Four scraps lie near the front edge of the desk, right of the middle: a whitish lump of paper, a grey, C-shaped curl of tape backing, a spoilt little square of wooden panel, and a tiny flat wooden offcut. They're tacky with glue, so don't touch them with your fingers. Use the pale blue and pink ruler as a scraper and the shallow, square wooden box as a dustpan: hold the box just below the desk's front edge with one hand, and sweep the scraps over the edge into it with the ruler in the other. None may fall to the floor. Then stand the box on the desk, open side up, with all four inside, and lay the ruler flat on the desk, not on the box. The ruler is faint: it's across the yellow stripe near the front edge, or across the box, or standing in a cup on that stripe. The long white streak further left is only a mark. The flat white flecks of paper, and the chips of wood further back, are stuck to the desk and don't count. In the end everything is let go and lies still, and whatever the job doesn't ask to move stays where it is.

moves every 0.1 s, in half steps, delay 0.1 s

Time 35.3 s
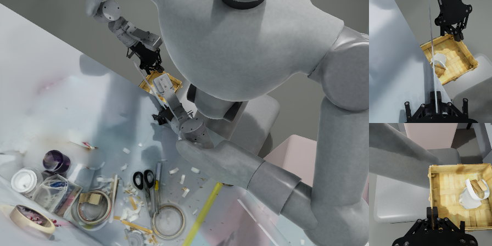C572 R482751375559571462447500415002e479643435 L484737337462573557584501555002e568663254

L513504506
L513504506
L511504505
L507504503
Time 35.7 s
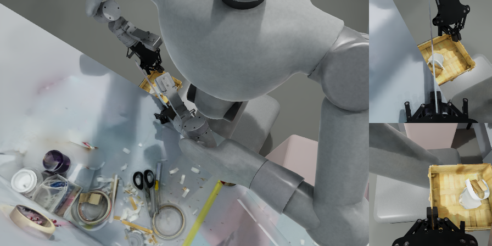C572 R482751375559571462447500415002e479643435 L485737338462573557583500555002e570664254

L506504501
L506504501
L506504501
L506504501
L506504501
L506504501
R499500506 L503500491
R497500509 L503496479502500496498
R494500513 L499492469
R494500516 L491488465501498497498
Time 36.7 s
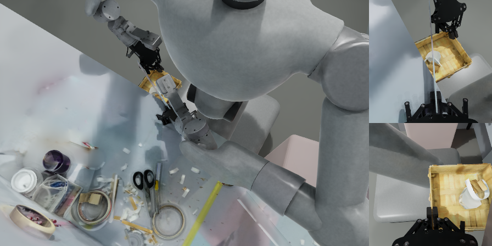C572 R481751376559571462447499415002e479643435 L487737335465574558584498555002e570662253

R495500518 L488486467
R496500512 L486488476
R496500512 L489490476507498496498
R496500515 L490490473511498491498
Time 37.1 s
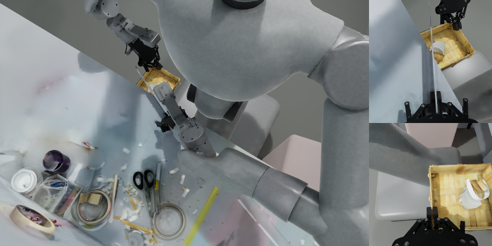C572 R480751378559571462447499415002e479642435 L487736331467573559583493555002e571660251

R495500518 L483492463509498492498
R494500516 L485492467511498491498
R496500515 L485492469509498492498
R496500515 L485492469510500493498
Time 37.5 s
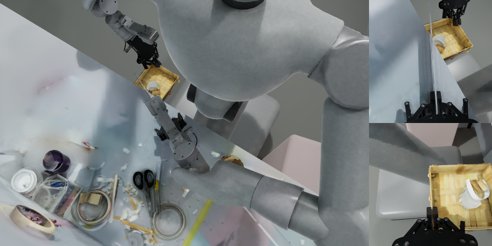C572 R479751381559571462447499415002e478641436 L486736325473572564582482555002e569658250

R494500516 L486490468512500492498
R494500516 L485492467509498492498
R494500516 L483492468509498492498
R494500516 L485490469511498491498
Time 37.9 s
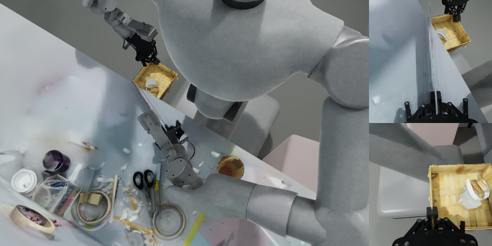C572 R478751384559571462447499415002e478641436 L486736319479568570580470553002e567657250

R496500512 L486492478507498496498
R498500511 L486492478
R496500512 L486492476
R494500516 L485492469503500501498
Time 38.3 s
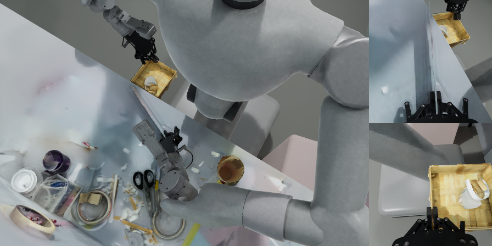C572 R477751386559571462447499415002e477640436 L485736314481567572578466552002e565656249

R494500516 L487492470
R496500512 L486492478
R497500507 L489492491501498502520
L491490497501500502520
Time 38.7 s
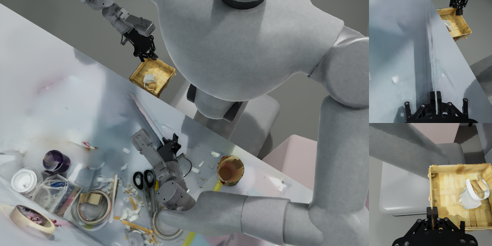C572 R476751387559571462447500415002e477640436 L484736310482567572578465552005e565655249

L492492498499500503516e492492496
L491498497497500502505
L493498497
L495498496
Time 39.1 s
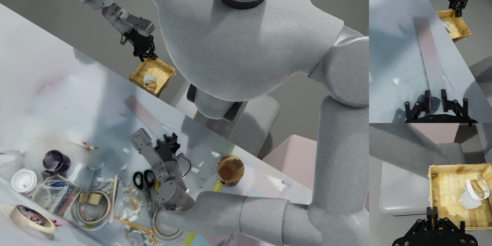C572 R476751388559571462447500415002e476639436 L484735310482566573578465552019e564654248

L495498496
R500464500 L497462488
R500428500 L498424479
R504406507e520426516 L497398459
R507398510e529420512 L500394442
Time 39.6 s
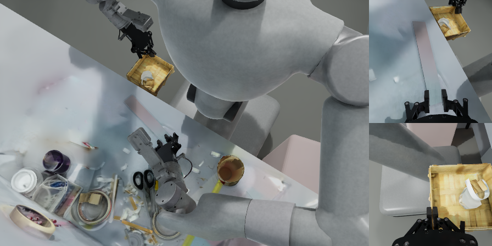C572 R475739387559571462447499415002e478631438 L485724307483567572578464551021e567648245

R501406497 L501402437
R493418490 L500410442
R491444487 L498434458
R488470482 L496454472
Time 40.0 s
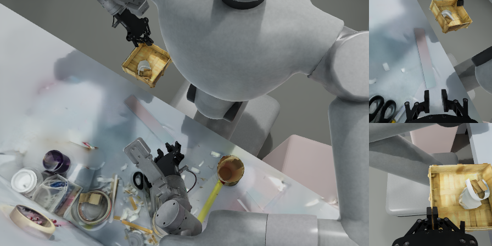C572 R474722385560571462447500415002e482621439 L487708295482567572578465552021e572639241

R495486489 L495474489
R501496497 L493486497e498484497
L496490501e498486497
L496494501
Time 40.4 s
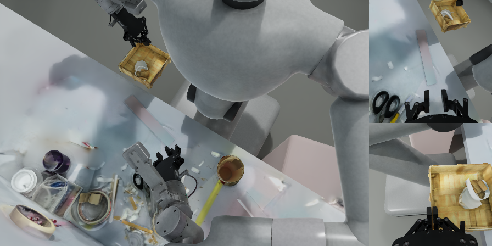C572 R473721383559571462447499415002e484620439 L487705294482567572578465552021e573636241

L494492502
L495492503
L496494501
L497496499
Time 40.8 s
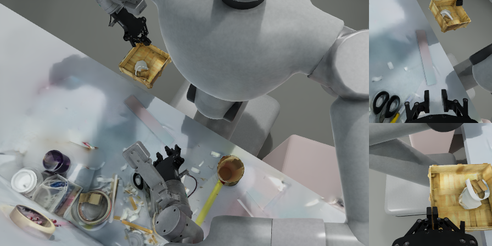C572 R473721383559571462447500415002e484620439 L487705294482567572578466552021e573636240

hold
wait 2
R492502498499500498498e484504501
R469510489499500496498e455514504
R438518476e419526501
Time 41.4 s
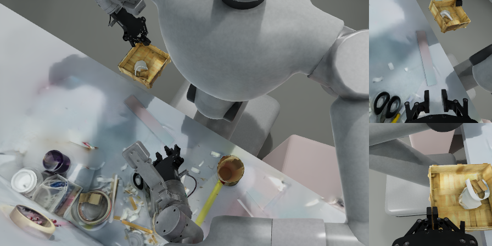C572 R471721383560570462446501416002e478622439 L486705294481567572578466552021e573636240

R411522460499498498498e390532494
R391522448e374532483
R379520441e370528471
R381512437499496506498e382520463
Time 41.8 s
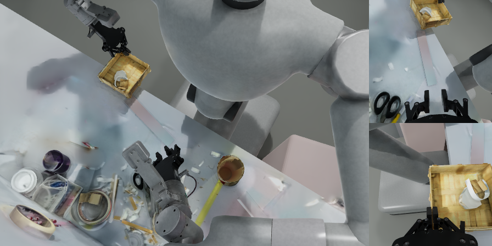C572 R451725374562569462446502416002e459626436 L486705294481567572578466552021e573636240

R399504442500498507498e406510464
R436500461e442504474
R473500482e475502488
R493502493
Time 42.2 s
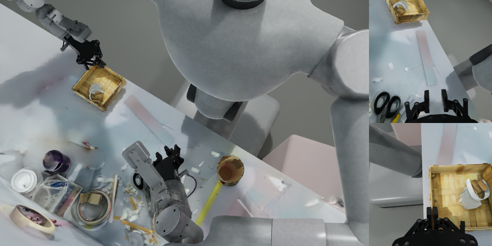C572 R437726366560571462447500415002e444628432 L486705294481567572578466552021e573636240

R498500497
R496500498
R496500498
R496500498
hold
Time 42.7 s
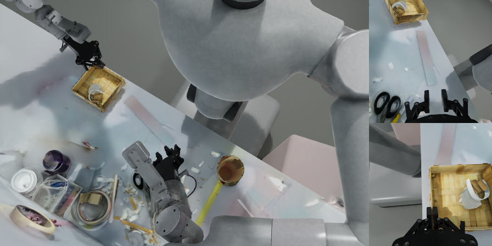C572 R437726366560571462446500416002e444628431 L486705294481567572578466552021e573636240

hold
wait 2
R501512497
R501524497
R499526498
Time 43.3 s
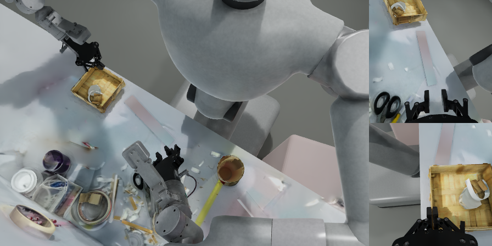C572 R437728366560571462446500416002e443629431 L486704294481567572578466552021e573636240

R499518498
R500512500
R500508500500498500514e489494495
R500504500500500500511e489492495
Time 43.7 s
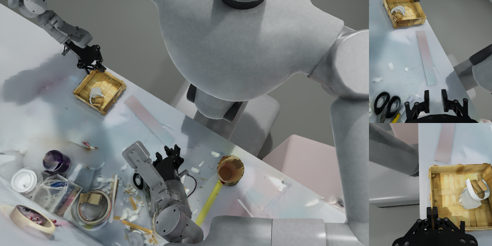C572 R437731365560571462446499416003e441630430 L486704294481567572578466552021e573636240

R501500504502500499509
R503500508
R502502506
R502502503
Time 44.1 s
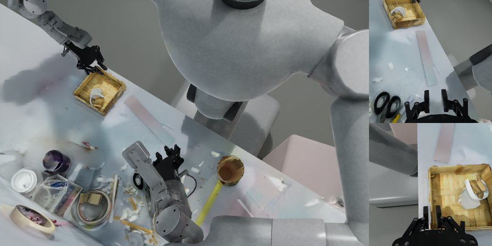C572 R437731365560570462446500416012e441629429 L486704294481567572578466552021e573636240

hold
R499470503
R498440504
R478424517501500502532
R457418533501500502532
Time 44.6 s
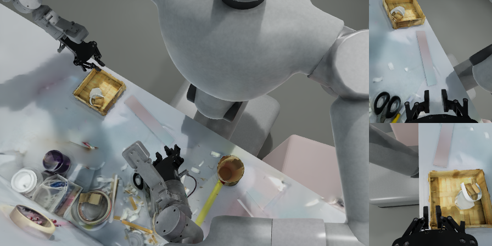C572 R435721366560570462447500415022e443625431 L486704294481567572578466552021e573636240

R456434534501500502522
R462452530501502502506
R481476515
R496496508
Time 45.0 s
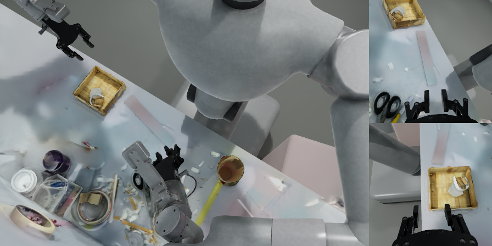C572 R427710371559571462446499416044e444620432 L486704294481567572578466552021e573636240

hold
hold
hold
hold
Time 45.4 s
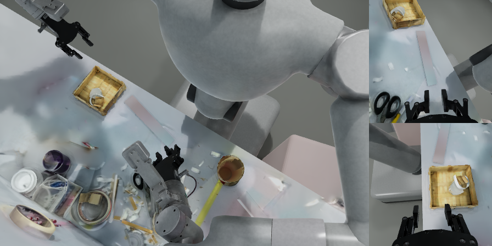C572 R427710371559571462446500416044e444620432 L486704294481567572578466552021e573636240

hold
hold
hold
hold
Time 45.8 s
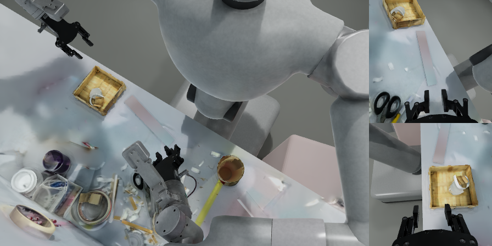C572 R427710371559571462446500416044e444620432 L486704294481567572578466552021e573636240

hold
hold
hold
hold
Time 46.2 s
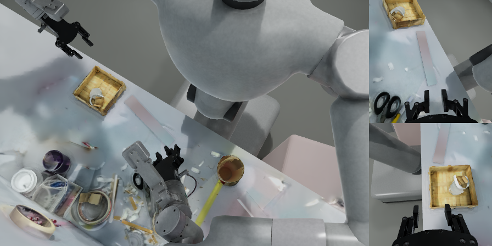C572 R427710371559571462446500416044e444620432 L486704294481567572578466552021e573636240

done
